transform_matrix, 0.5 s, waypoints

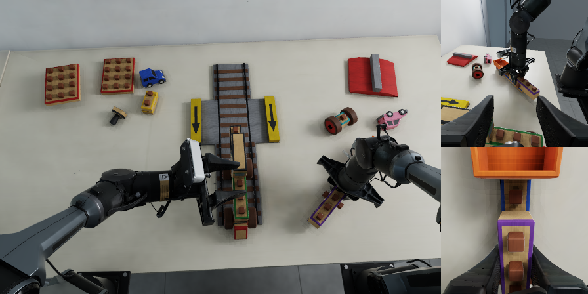R 224 -271 35, -2 -1 -100, -71 -71 2, 31. L 200 -1 208, 15 -96 -25, -99 -15 0, 55. Camera -25 34 827, 43 -1 -90, -3 -100 0
right matrix: 0.708 -0.706 -0.024 0.224 -0.706 -0.708 -0.009 -0.271 -0.011 0.023 -1.000 0.035; gripper: 0.031
left matrix: 0.038 -0.989 0.146 0.200 -0.250 -0.150 -0.956 -0.001 0.967 0.000 -0.253 0.208; gripper: 0.055

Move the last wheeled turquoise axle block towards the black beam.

right matrix: 0.712 -0.702 -0.023 0.224 -0.702 -0.712 -0.014 -0.273 -0.006 0.026 -1.000 0.035; gripper: 0.056
left matrix: 0.038 -0.989 0.145 0.200 -0.250 -0.150 -0.957 -0.001 0.967 0.000 -0.253 0.208; gripper: 0.056
